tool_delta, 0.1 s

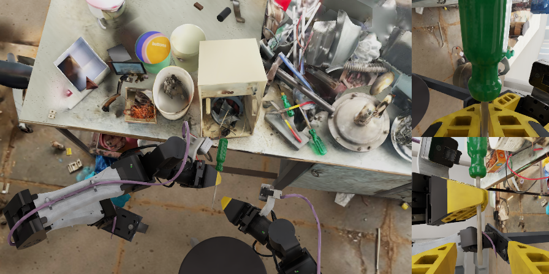R 59 1053 114, -72 30 63, 38 92 -1, 44. L 27 1062 173, 85 51 -12, 49 -86 -14, 5. Camera 1267, 0 97 26, 100 0 0

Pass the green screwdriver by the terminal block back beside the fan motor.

R493497526501502500501 L500500500500500500495
